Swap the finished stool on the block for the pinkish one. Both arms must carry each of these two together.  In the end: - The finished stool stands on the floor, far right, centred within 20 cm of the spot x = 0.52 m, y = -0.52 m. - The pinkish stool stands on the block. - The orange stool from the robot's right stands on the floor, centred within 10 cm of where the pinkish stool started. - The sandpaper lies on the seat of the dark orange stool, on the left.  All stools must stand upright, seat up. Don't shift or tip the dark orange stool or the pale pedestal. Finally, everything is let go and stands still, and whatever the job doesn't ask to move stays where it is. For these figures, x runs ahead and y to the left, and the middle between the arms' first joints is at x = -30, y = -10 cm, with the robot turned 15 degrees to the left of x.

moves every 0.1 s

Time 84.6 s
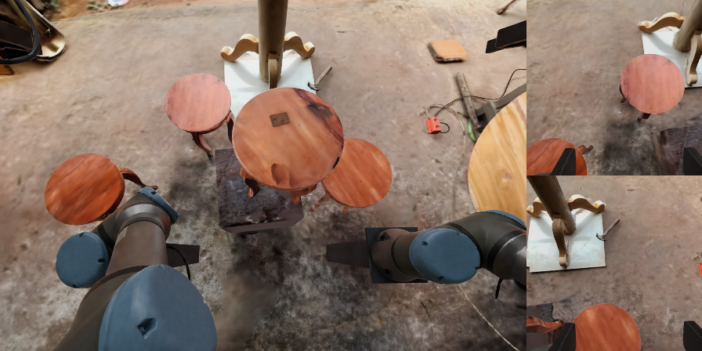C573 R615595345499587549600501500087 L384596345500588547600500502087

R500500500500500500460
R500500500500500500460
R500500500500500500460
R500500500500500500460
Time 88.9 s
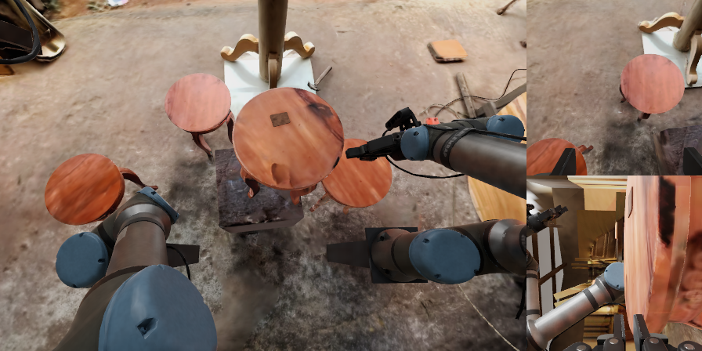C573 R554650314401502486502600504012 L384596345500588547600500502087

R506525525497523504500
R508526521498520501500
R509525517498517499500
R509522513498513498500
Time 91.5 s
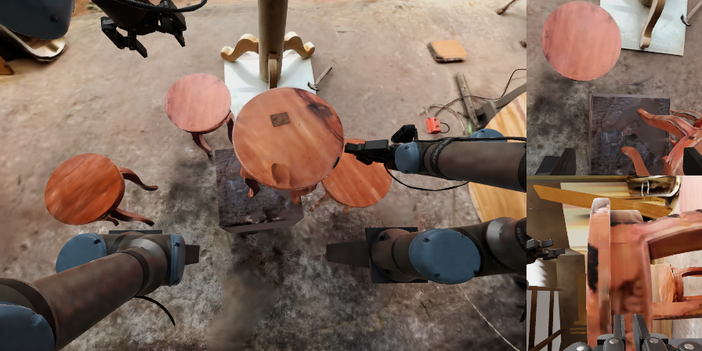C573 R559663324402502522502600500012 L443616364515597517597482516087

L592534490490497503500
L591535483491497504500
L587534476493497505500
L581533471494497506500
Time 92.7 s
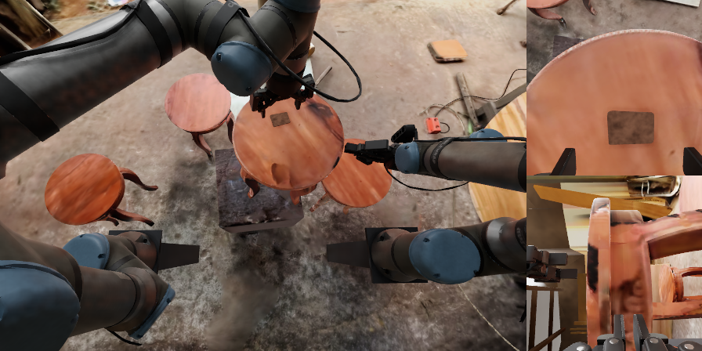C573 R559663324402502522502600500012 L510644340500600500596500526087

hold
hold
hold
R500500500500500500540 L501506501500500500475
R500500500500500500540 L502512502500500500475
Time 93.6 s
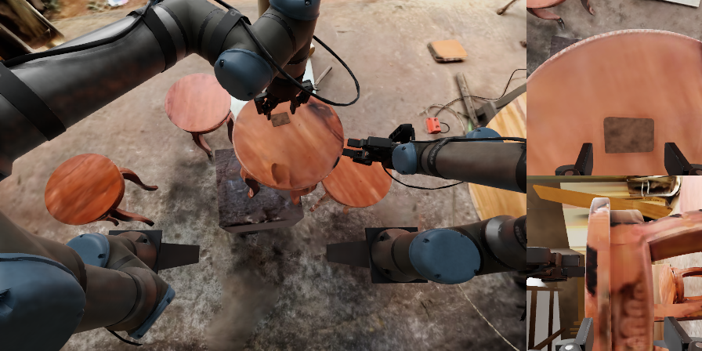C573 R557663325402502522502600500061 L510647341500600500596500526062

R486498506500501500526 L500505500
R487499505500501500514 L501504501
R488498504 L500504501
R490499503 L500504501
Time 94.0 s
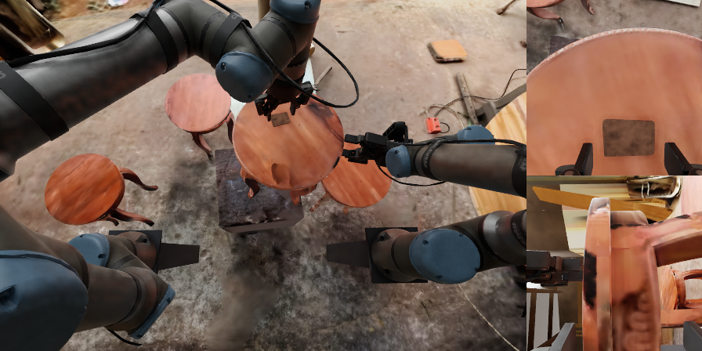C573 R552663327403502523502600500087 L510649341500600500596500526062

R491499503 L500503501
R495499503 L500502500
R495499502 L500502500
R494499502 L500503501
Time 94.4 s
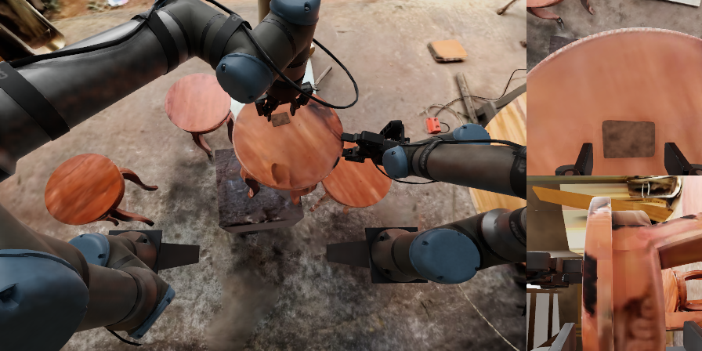C573 R549663328403502523502600500087 L510649341500600500596500526062

R492499502 L500504501
R493499502 L500504501
R494499501 L500503500
R495499501 L500503501
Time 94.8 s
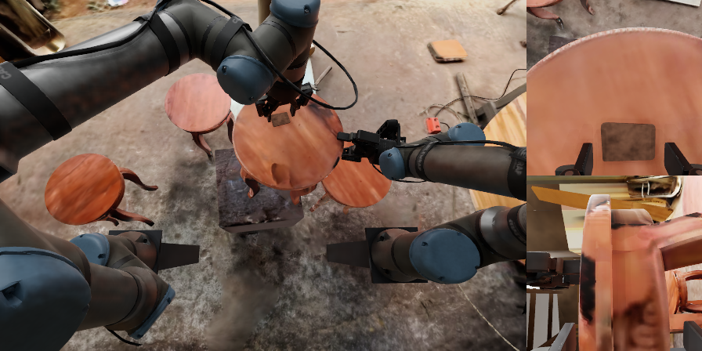C573 R547663328403502523502600499087 L510650341500600500596500526062

R496499501 L500503501
R496499501 L500503501
R496499501 L500502500
R496499501 L500502500
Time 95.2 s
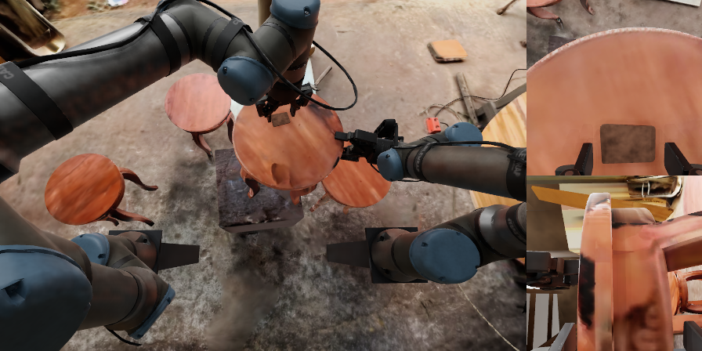C573 R545663329403502523502600499087 L511651342500600500596500526062

R497499501 L500502500
R497499501 L500502501
R498499501 L500502500
R498499501
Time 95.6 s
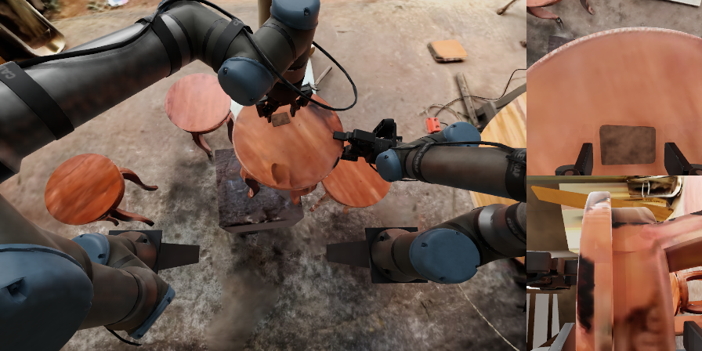C573 R544663329403502523502600500087 L511652342500600500596500526062

R498499501 L500502500
R497499500
R497499501 L500502501
R497499501 L500502501
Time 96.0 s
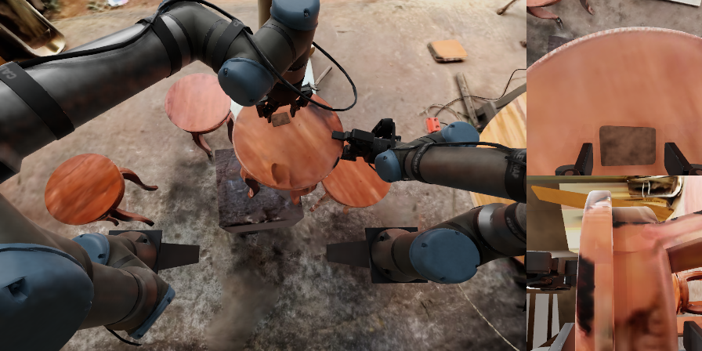C573 R543663329403502523502600500087 L511652342500600500596500526062

R498499501 L500503501
R498499500 L500503500
R498499501 L500502500
R498499501
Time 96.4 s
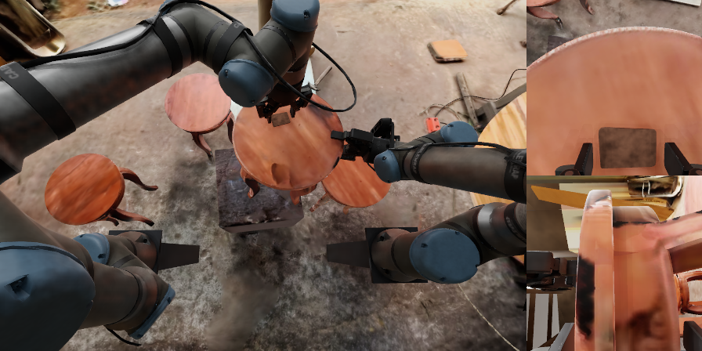C573 R543663329403502523502600500087 L511653342500600500596500526062

hold
hold
R500499500500500500460
R500499500500500500460
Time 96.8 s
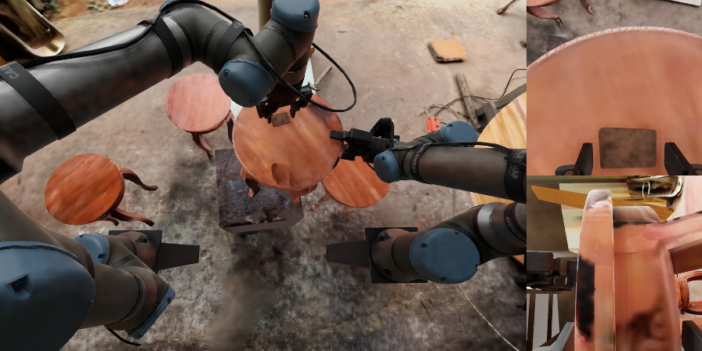C573 R542663329403502522502600499079 L511653342500600500596500526062

R500499500500500500460
R500499500500500501460
R500499500500500501460
R500499500500500500460
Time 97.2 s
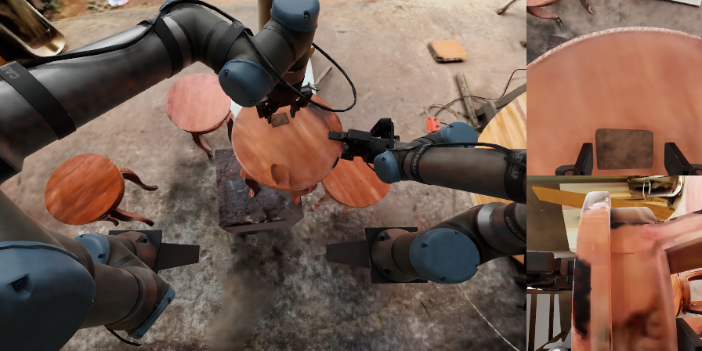C573 R543663329403501522501600499074 L511653342500600500596500526062

hold
hold
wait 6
L499501500
L498501499
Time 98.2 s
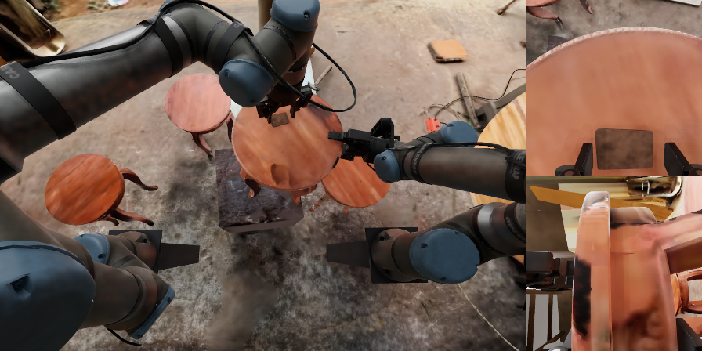C573 R543663329403502522502600499074 L511653342500600500596500526062

L498501498
L498500499
L499499500
L500500500
hold
L500501500
hold
L499502499
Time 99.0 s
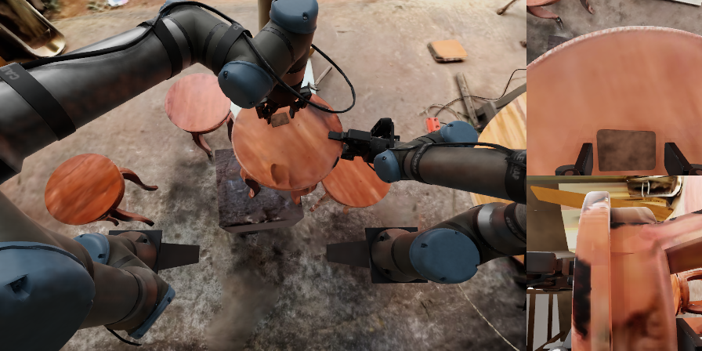C573 R543663329403502522502600499074 L510653342500600500596500526062

L499502499
L499502499
L500501500
hold
L500501500
L500502500
L500502500
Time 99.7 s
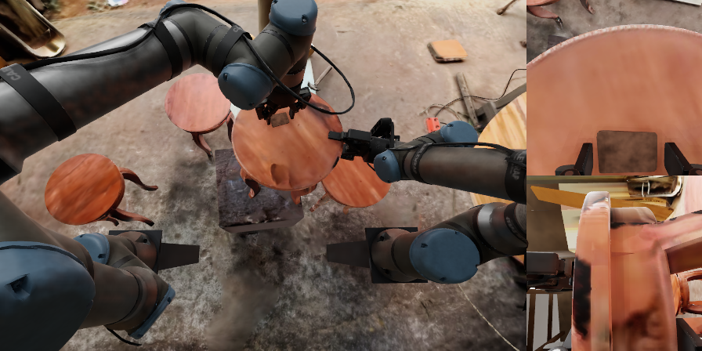C573 R542662329403502522502600499074 L510654341500600500596500526062

L500502500
L500502500
L500502500
L499502500
L499502499
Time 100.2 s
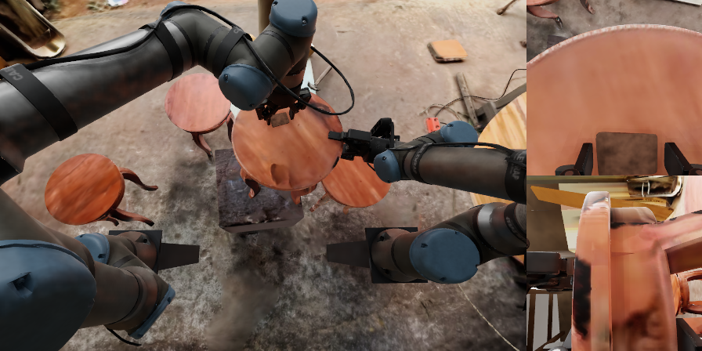C573 R542662329403502522502600499074 L510655342500600500596500526062

L499502499
L500500500
hold
L500499500
hold
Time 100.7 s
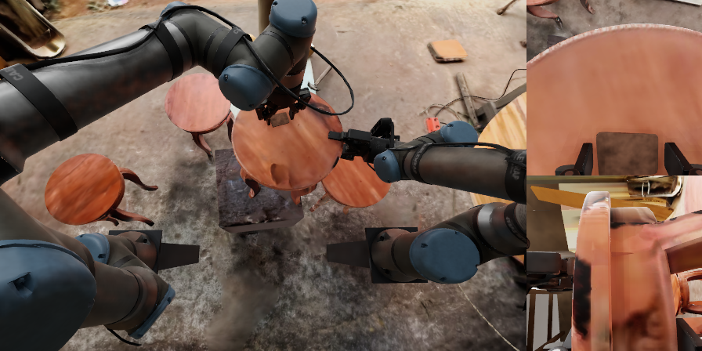C573 R542662329403502523502600499074 L510655342500600500596500526062

L500498500
L500497500
L500497500
L500498500
L500498500500500500470
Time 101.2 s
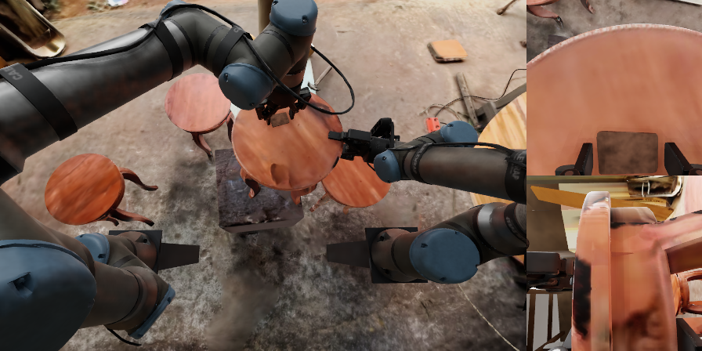C573 R542662329403502522502600499074 L510654341500600500596500526062

L500498500500500500470
L500498500500500500471
L500499500501500500483
L500499500501500500484
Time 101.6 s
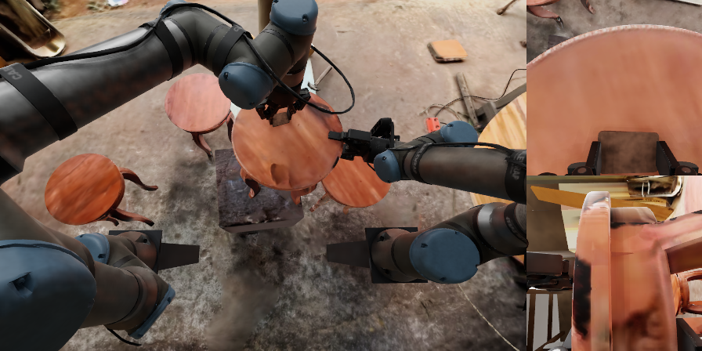C573 R542662329403502522502600499074 L510654342500600500596500526048

L500499500500500500484
hold
hold
hold
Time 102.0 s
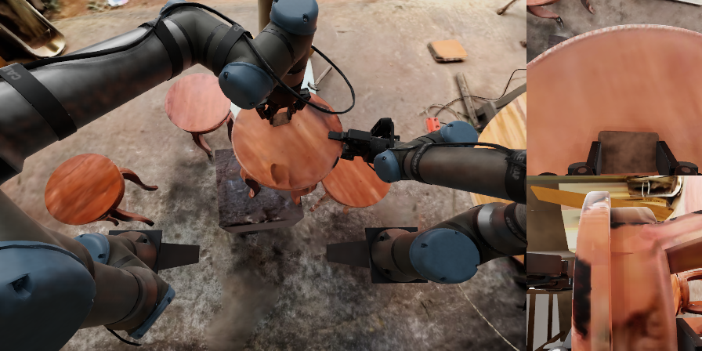C573 R542662329403502522502600499074 L510654341500600500596500526048

hold
L500488500
L500476500
L500455500
L500444500
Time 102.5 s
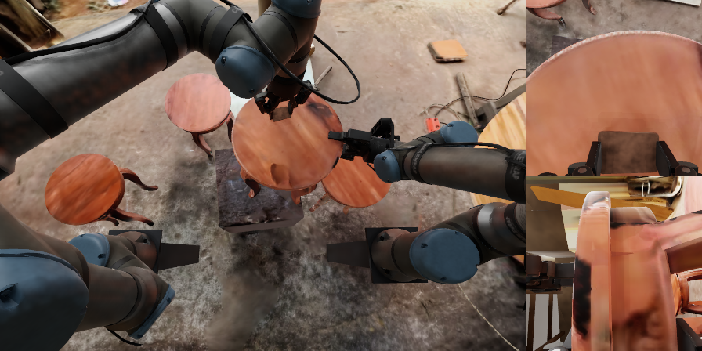C573 R542662329403502522502600499074 L510647341500600499596501526048

L500459500
L500482500
hold
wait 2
L494501503501497499490
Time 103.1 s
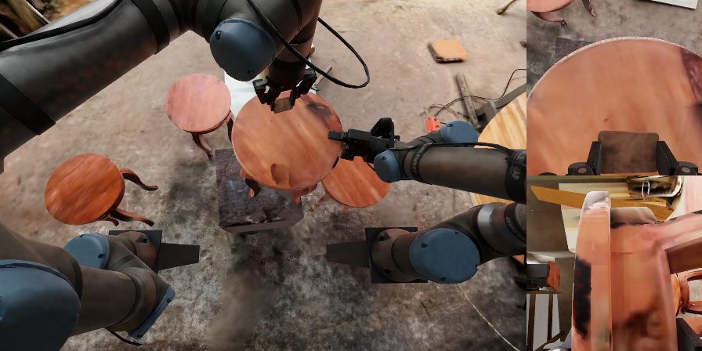C573 R542662329403502522502600499074 L510637341500600499596500526048

L478505510500490499490
L455511519500479499490
L431518526499469498490
L413524526500460498490
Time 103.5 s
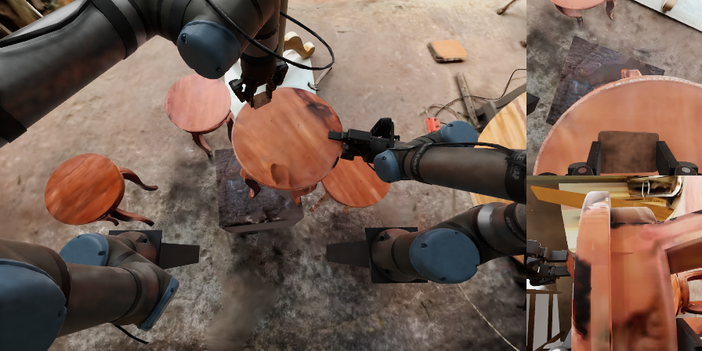C573 R542662329403502522502600499074 L492641349502600500585499552048

L399529522499453497490
L392533512499448497490
L390537502499445496490
L395539490499445497490
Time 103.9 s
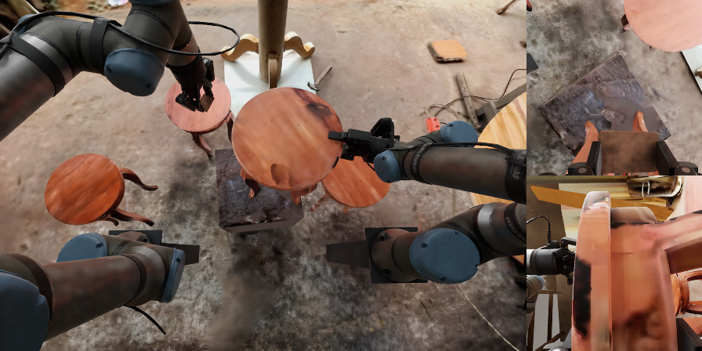C573 R542662329403502522502600499074 L453654353506600501535497594048

L404540480499446497490
L417539473499450497490
L432536470499454496490
L448531472499462497490
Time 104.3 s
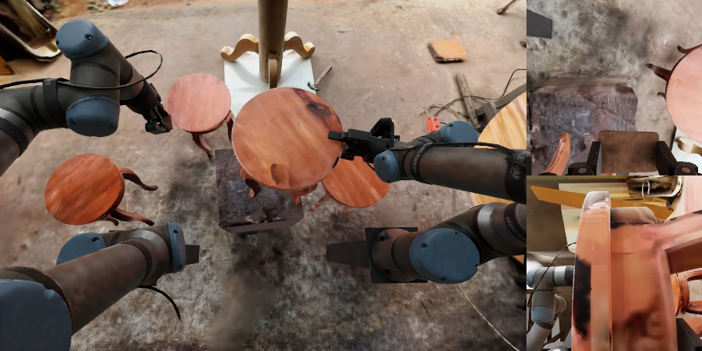C573 R542662329403502522502600499074 L424667343508600504474498597048

L463524477500471497490
L478516485500482499490
L491507493500492499490
L498502498
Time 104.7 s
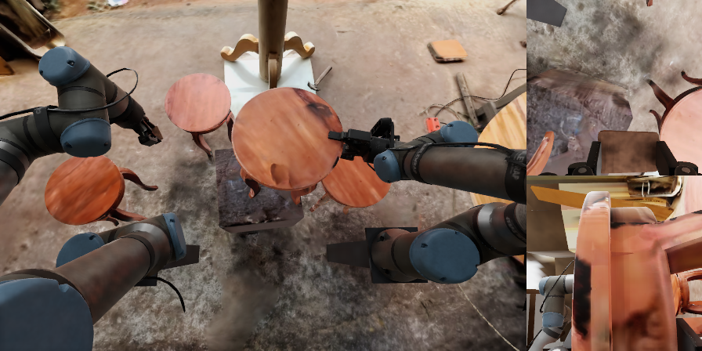C573 R542662329403502522502600499074 L416672338509599506454499589048

hold
hold
hold
L495503502
L480510510500498501490
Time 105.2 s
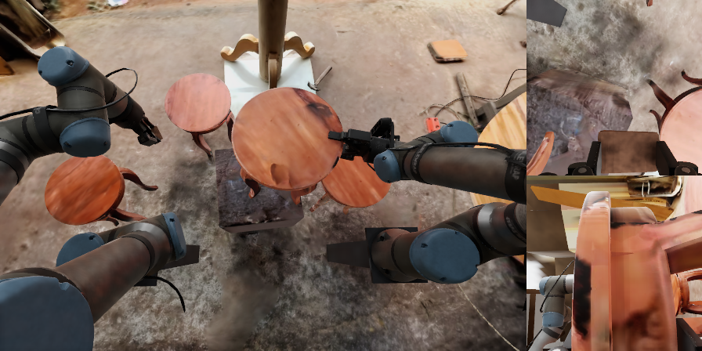C573 R542662329403502522502600499074 L415673339509599506454499589048

L456520520500496502490
L431532526499494503490
L410542525499493503490
L393553517498492503490
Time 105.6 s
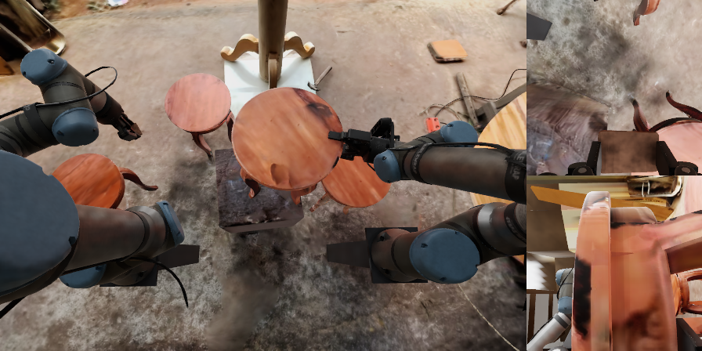C573 R542662329403502522502600499074 L389685347505600506447498585048

L382561503498492504490
L377568487497491504490
L380572469497491503490
L389573454496491502490
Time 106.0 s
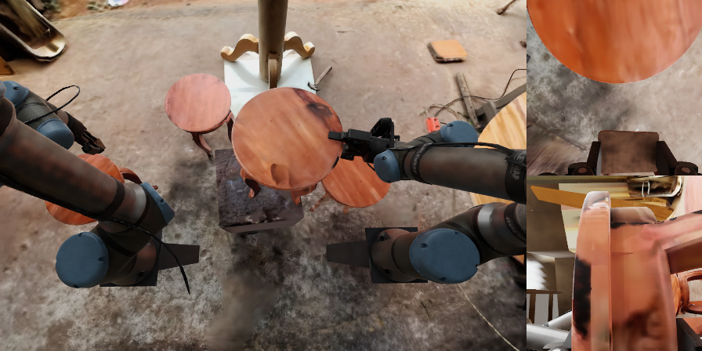C573 R542662329403502522502600499074 L351706344501600503439498579048

L405570443496492501490
L423564439496493501490
L442555442497494500490
L460543452498495500490
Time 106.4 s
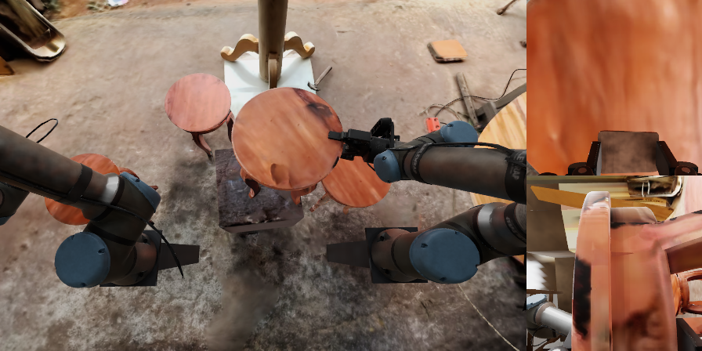C573 R542662329403502522502600499074 L318732321500600498432501573048

L478527469499497500490
L491512486
L498503497
hold
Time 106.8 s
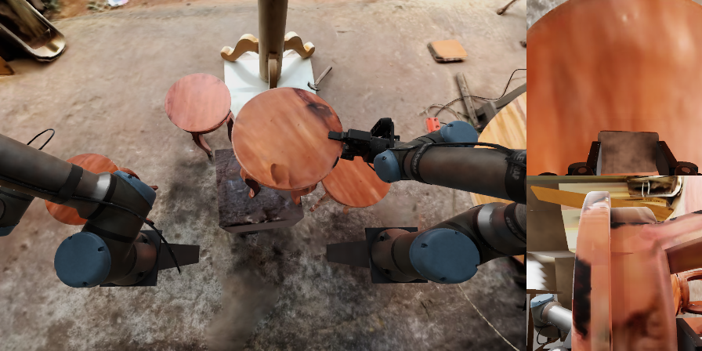C573 R542662329403502522502600499074 L314736315499600498430501572048

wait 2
L501507500
L501513500
L500517500
L500517500
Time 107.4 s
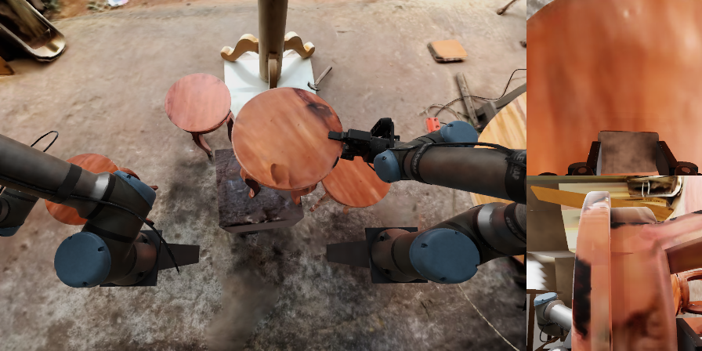C573 R542662329403502522502600499074 L314741315499600498430501572048

L500515500
L500512500
L500510500
L500507500
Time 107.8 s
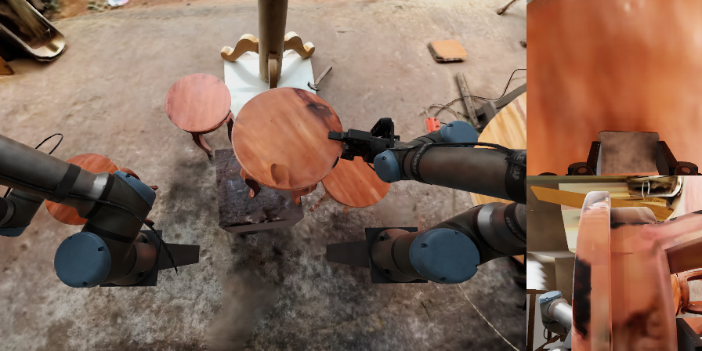C573 R542662329403502522502600499074 L314745315499600498430501572048

L500504500
L500501500500500500516
L500500500500500500516
L500500500500500500516
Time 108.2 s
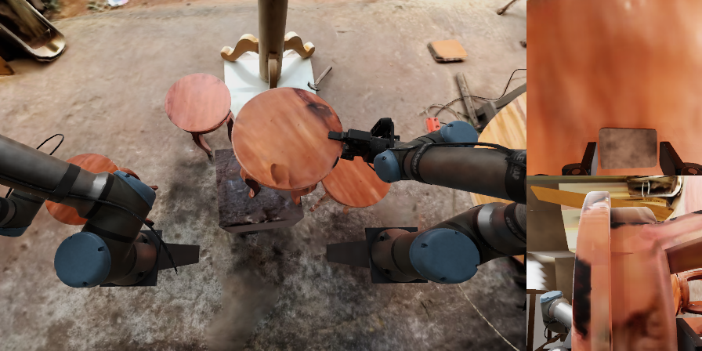C573 R542662329403502522502600499074 L314745315500600498430501572055

L500500500500500500510
hold
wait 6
L500485500
L500470500
